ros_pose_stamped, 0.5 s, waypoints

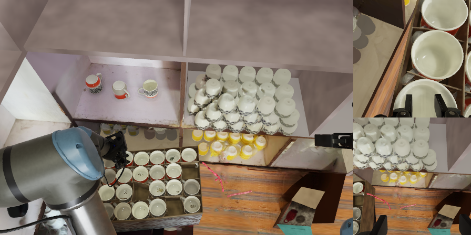R 372 -372 431, 48 -1 -88, -1 -100 1, 88. L 523 254 -84, 8 -40 -91, -95 -32 5, 31. Camera 79 26 1027, 51 0 -86, 0 -100 0
right_pose: {position: {x: 0.3721, y: -0.3723, z: 0.4308}, orientation: {x: 0.969, y: -0.005, z: 0.246, w: 0.006}}
right_gripper: {position: 0.0876}
left_pose: {position: {x: 0.5226, y: 0.2536, z: -0.0837}, orientation: {x: 0.797, y: -0.567, z: 0.152, w: 0.140}}
left_gripper: {position: 0.0308}

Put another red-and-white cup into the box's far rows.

left_pose: {position: {x: 0.5216, y: 0.2534, z: -0.0940}, orientation: {x: 0.797, y: -0.567, z: 0.151, w: 0.142}}
left_gripper: {position: 0.0149}
